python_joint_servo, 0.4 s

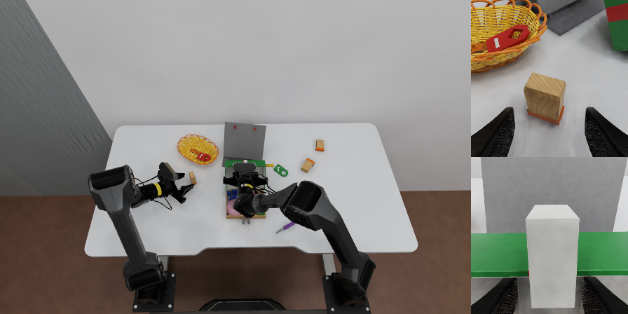R joints 58 128 -69 78 -52 -36, 397 9 77, 87 1 -48, 0 -100 -2, 43. L joints 19 121 -41 77 -58 -17, 368 235 42, 56 -66 -50, -76 -65 0, 56. Camera -156 42 1027, 54 0 -84, 1 -100 0
right.servo_j([1.012, 2.228, -1.197, 1.366, -0.904, -0.632])
right.gripper.move(0.043)
left.servo_j([0.330, 2.110, -0.708, 1.348, -1.004, -0.291])
left.gripper.move(0.056)

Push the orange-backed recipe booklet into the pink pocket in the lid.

right.servo_j([1.027, 2.264, -1.170, 1.330, -0.920, -0.578])
right.gripper.move(0.031)
left.gripper.move(0.057)
